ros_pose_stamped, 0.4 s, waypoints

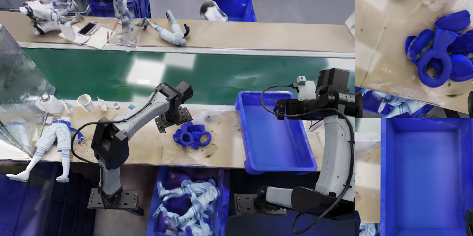R 279 -350 324, 48 1 -88, 3 -100 1, 98. L 293 64 150, 3 -9 -100, 41 -91 9, 98. Camera -107 48 922, 50 1 -87, 3 -100 1
right_pose: {position: {x: 0.2794, y: -0.3499, z: 0.3240}, orientation: {x: -0.969, y: -0.013, z: -0.246, w: 0.000}}
right_gripper: {position: 0.0982}
left_pose: {position: {x: 0.2927, y: 0.0644, z: 0.1502}, orientation: {x: 0.976, y: 0.212, z: 0.007, w: 0.047}}
left_gripper: {position: 0.0982}

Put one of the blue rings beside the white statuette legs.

left_pose: {position: {x: 0.2978, y: 0.0240, z: 0.1211}, orientation: {x: 0.964, y: 0.257, z: -0.028, w: 0.066}}
